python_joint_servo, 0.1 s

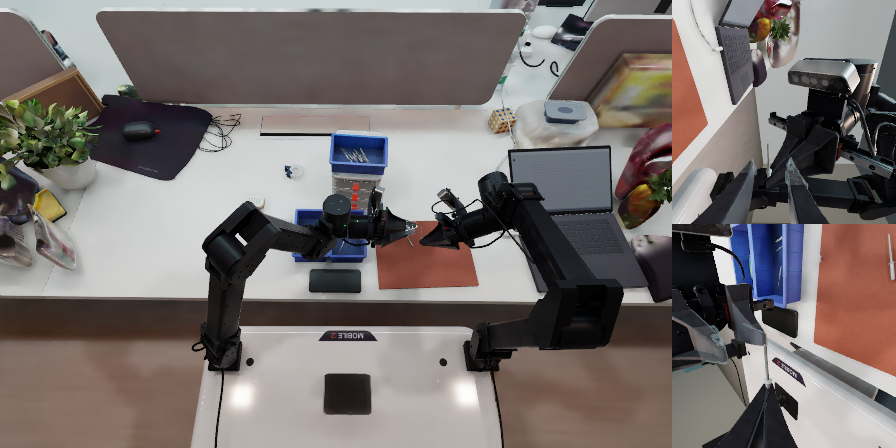R joints 2 79 61 -69 -49 4, 227 -166 177, -1 76 -65, -2 -65 -76, 2. L joints -46 113 54 57 44 -87, 261 -132 177, 0 -100 -1, 1 -1 100, 21. Camera -155 44 937, 49 0 -87, 0 -100 0
right.servo_j([0.042, 1.373, 1.069, -1.203, -0.859, 0.065])
right.gripper.move(0.002)
left.servo_j([-0.804, 1.965, 0.934, 0.999, 0.775, -1.511])
left.gripper.move(0.021)

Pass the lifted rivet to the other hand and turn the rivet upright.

right.gripper.move(0.000)
left.servo_j([-0.837, 2.006, 0.989, 0.974, 0.741, -1.514])
